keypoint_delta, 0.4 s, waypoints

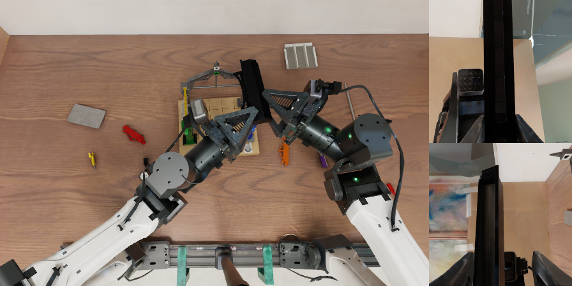R 106 455 250, -81 -2 59, -3 100 -1, 43. L 73 446 213, 75 -19 64, -20 -98 -5, 21. Camera 784, 0 94 33, 100 0 0

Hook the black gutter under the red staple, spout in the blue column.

R500498500500504500500495500 L500500500504521501496479499
